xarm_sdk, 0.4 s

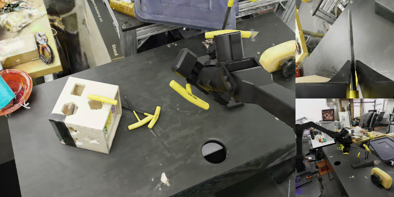R 500 -49 146, 71 14 -69, -47 -63 -61, 5. Camera 95 264 783, 51 -24 -83, -42 -91 0
arm.set_servo_cartesian([499.8, -49.2, 145.6, -138.3, -22.7, -55.7])
arm.set_gripper_position(53)

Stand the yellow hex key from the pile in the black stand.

arm.set_servo_cartesian([490.3, -76.4, 177.6, -133.8, -10.3, -70.4])
arm.set_gripper_position(0)
